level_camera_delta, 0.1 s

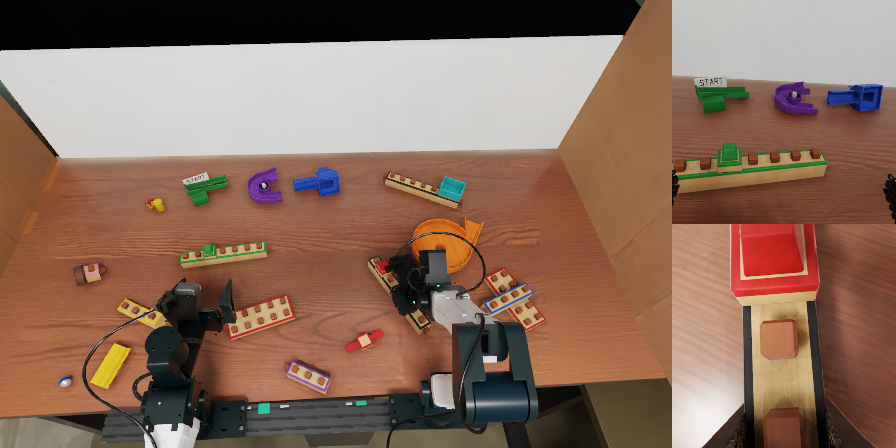R 156 930 428, -29 84 45, 86 3 51, 32. L -277 794 379, 9 10 99, 99 -8 -8, 103. Camera 964, 0 83 56, 100 0 0

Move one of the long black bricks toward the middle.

R492479497509475501468 L500500500500500500500
